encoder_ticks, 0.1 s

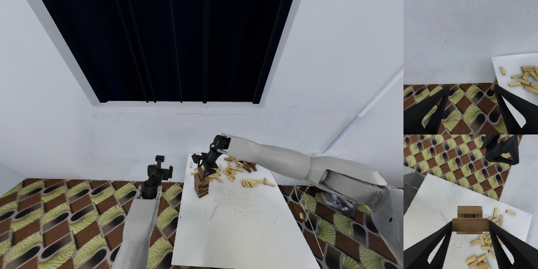R joints -69 -33 83 94 -20 -30 64, 530 64 220, -17 47 -86, 93 36 1, 69. L joints -8 10 4 -116 1 46 1, 581 303 187, 89 8 -46, 1 -99 -15, 89. Torso joints -485. Base. Camera 154 61 769, 79 1 -61, 1 -100 0
1268,1670,2997,3119,1823,1701,2771,69,1956,2167,2090,728,2064,2567,2063,89,-485,0,0,2048

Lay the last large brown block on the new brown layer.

1274,1672,3001,3114,1825,1707,2767,28,1956,2167,2090,728,2064,2567,2063,89,-485,0,0,2048
